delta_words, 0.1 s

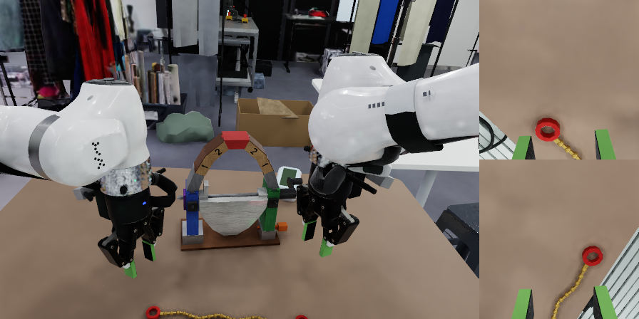R 174 443 483, -3 100 -9, 47 -7 -88, 46. L -161 503 469, 8 99 -8, 51 3 86, 46. Camera 593, 3 49 87, 100 -6 0

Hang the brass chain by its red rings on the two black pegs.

R left 5 down 10 near 20 tipaway 2 cw 4 tipright 1 open 1 L right 5 up 5 near 10 tipaway 1 ccw 5 tipleft 2 close 1
